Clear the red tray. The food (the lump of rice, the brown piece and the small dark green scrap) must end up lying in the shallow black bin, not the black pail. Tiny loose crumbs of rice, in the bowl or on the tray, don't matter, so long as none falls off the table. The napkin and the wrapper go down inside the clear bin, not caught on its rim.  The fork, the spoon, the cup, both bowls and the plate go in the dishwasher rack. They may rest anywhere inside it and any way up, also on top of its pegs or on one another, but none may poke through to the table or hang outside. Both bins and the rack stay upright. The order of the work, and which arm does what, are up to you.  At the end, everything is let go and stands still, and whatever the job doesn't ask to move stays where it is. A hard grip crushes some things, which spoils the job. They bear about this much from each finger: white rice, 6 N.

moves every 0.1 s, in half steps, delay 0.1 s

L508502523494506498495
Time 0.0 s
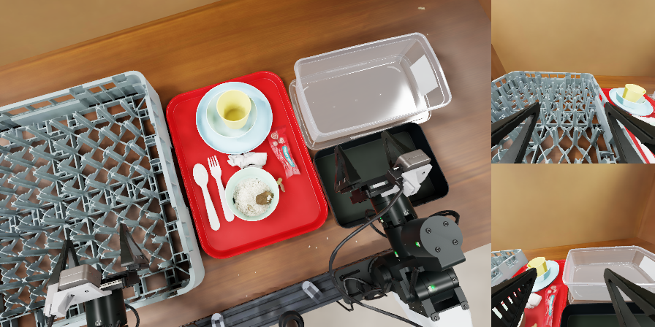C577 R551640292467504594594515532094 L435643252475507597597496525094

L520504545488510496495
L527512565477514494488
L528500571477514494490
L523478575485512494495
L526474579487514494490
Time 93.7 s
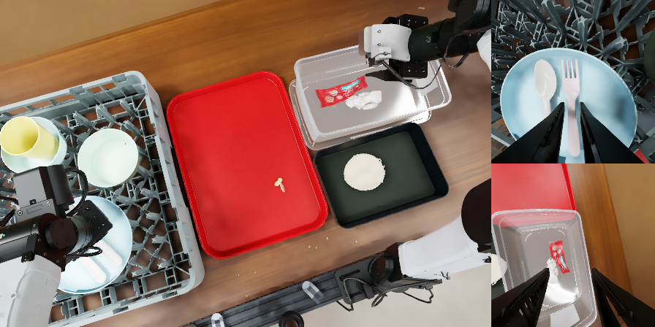C577 R560644336454584529497466594059 L421664253475597507571513569024

L501414498503498500512
L499394509510500502512
L502402504509500504521
L504414498508500503515
L503444502508500503507
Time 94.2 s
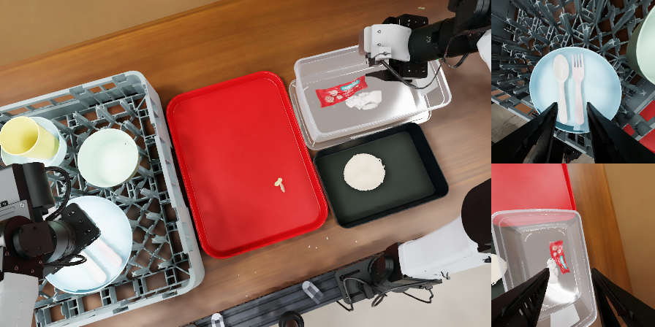C577 R560644336454584529497466594059 L422650250476597505571514569047

L500464510508500503500
L501480508
L501482508
L501482508
L500482510
L500482510
L500484510
L500484510
L501484508
L501484508
L501484508
L501484508
L501484508
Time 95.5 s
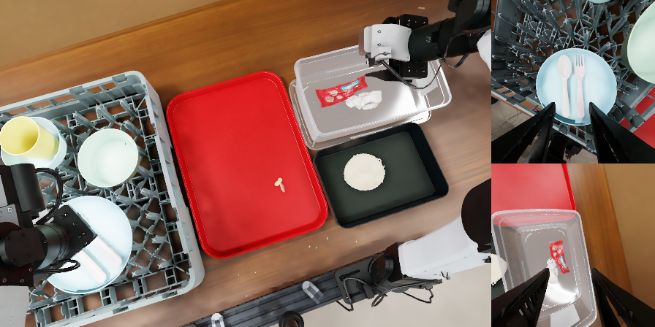C577 R560644336454584529497466594059 L422646249476597507571513569050

L500488507
L499492504
L500496503
hold
hold
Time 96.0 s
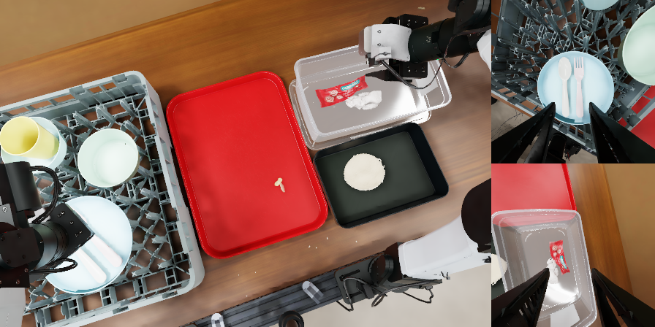C577 R560644336454584529497466594059 L422645250475597508570512570050

hold
hold
hold
hold
hold
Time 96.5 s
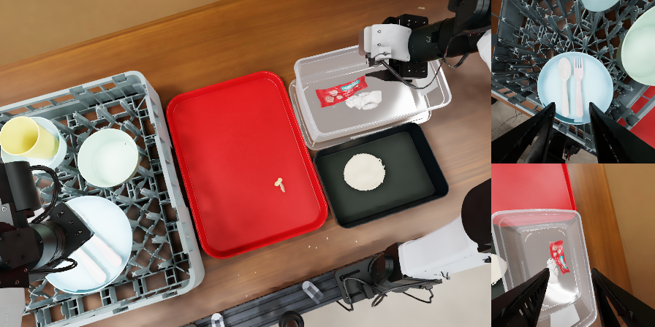C577 R560644336454584529497466594059 L422644250475596509570512570050

done
